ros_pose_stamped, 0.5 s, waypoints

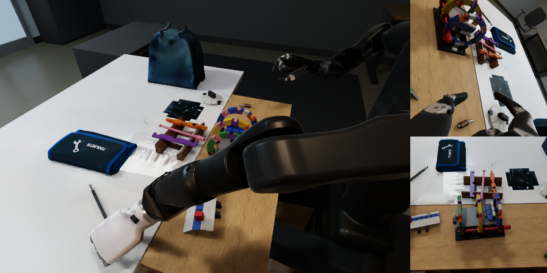R 363 -262 183, 59 67 -45, 71 -16 69, 35, tips 9 89 177, 9 144 190, -6 89 119, -24 94 123, -44 99 121. L 631 409 26, 41 -26 -87, 53 85 0, 28, tips -13 101 176, -12 152 179, 3 103 116, 23 104 115, 41 111 118. Camera 312 608 570, 28 -72 -63, -93 -36 0
right_pose: {position: {x: 0.3626, y: -0.2619, z: 0.1831}, orientation: {x: 0.552, y: 0.648, z: 0.524, w: 0.005}}
right_gripper: {position: 0.0349}
right_thumb: {thumb_x: 0.0087, thumb_y: 0.0888, thumb_z: 0.1768}
right_index: {index_x: 0.0090, index_y: 0.1440, index_z: 0.1898}
right_middle: {middle_x: -0.0058, middle_y: 0.0891, middle_z: 0.1187}
right_ring: {ring_x: -0.0241, ring_y: 0.0941, ring_z: 0.1234}
right_little: {little_x: -0.0438, little_y: 0.0986, little_z: 0.1214}
left_pose: {position: {x: 0.6311, y: 0.4088, z: 0.0264}, orientation: {x: 0.267, y: 0.930, z: -0.069, w: 0.241}}
left_gripper: {position: 0.0277}
left_thumb: {thumb_x: -0.0135, thumb_y: 0.1014, thumb_z: 0.1756}
left_index: {index_x: -0.0123, index_y: 0.1521, index_z: 0.1793}
left_middle: {middle_x: 0.0034, middle_y: 0.1034, middle_z: 0.1162}
left_ring: {ring_x: 0.0226, ring_y: 0.1038, ring_z: 0.1153}
left_little: {little_x: 0.0406, little_y: 0.1115, little_z: 0.1178}

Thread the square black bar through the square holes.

right_pose: {position: {x: 0.3626, y: -0.2621, z: 0.1832}, orientation: {x: 0.552, y: 0.648, z: 0.525, w: 0.005}}
right_gripper: {position: 0.0402}
right_thumb: {thumb_x: 0.0087, thumb_y: 0.0895, thumb_z: 0.1766}
right_index: {index_x: 0.0090, index_y: 0.1436, index_z: 0.1898}
right_ring: {ring_x: -0.0241, ring_y: 0.0941, ring_z: 0.1233}
left_pose: {position: {x: 0.6423, y: 0.4002, z: 0.0092}, orientation: {x: 0.271, y: 0.929, z: -0.072, w: 0.244}}
left_gripper: {position: 0.0324}
left_thumb: {thumb_x: -0.0134, thumb_y: 0.1017, thumb_z: 0.1755}
left_index: {index_x: -0.0123, index_y: 0.1520, index_z: 0.1793}
